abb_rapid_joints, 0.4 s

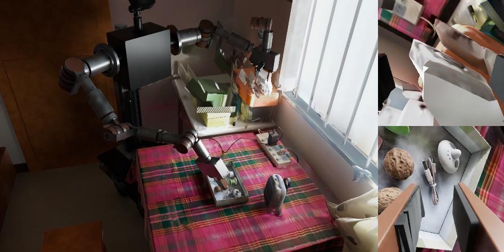R joints -38 84 72 -47 26 65 -71, 713 -121 74, 44 29 -85, 89 -5 45, 23. L joints -153 -54 124 -105 -75 131 24, 478 427 344, 0 2 -100, -100 -3 0, 72. Camera 1400 -949 1117, -61 55 -56, 67 74 0
T_ROB_R: MoveAbsJ [-37.5,84.4,71.7,-47.2,26.0,65.3,-70.7], vmax, fine, tool0;
T_ROB_R: g_MoveTo 22.8;
T_ROB_L: MoveAbsJ [-153.0,-53.8,124.5,-104.8,-74.6,130.7,24.0], vmax, fine, tool0;
T_ROB_L: g_MoveTo 71.8;

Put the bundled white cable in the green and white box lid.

T_ROB_R: MoveAbsJ [-38.1,83.4,70.9,-52.8,26.1,69.5,-68.3], vmax, fine, tool0;
T_ROB_R: g_MoveTo 63.5;
